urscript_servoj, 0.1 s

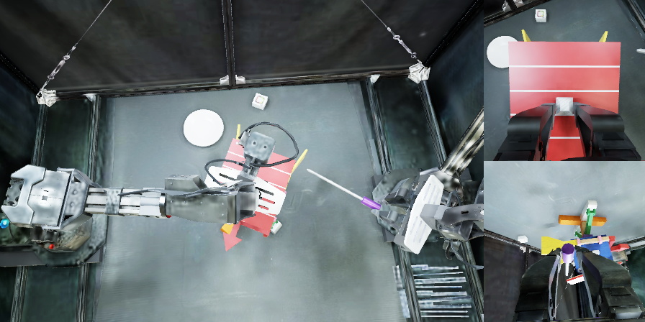R joints 58 -47 43 -33 93 -89, -34 -294 246, 28 45 -85, -83 55 2, 16. L joints -7 21 -30 26 88 -72, 30 -26 257, 41 -20 -89, -42 -91 1, 20. Camera -160 -4 981, 32 -1 -95, -7 -100 -1
servoj([1.0059, -0.8181, 0.7419, -0.5722, 1.6270, -1.5579]) # right
rq_move(193) # right
servoj([-0.1177, 0.3722, -0.5173, 0.4530, 1.5444, -1.2514]) # left
rq_move(181) # left

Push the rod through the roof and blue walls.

servoj([0.9174, -0.8124, 0.7556, -0.5393, 1.5206, -1.7525]) # right
rq_move(255) # right
rq_move(254) # left
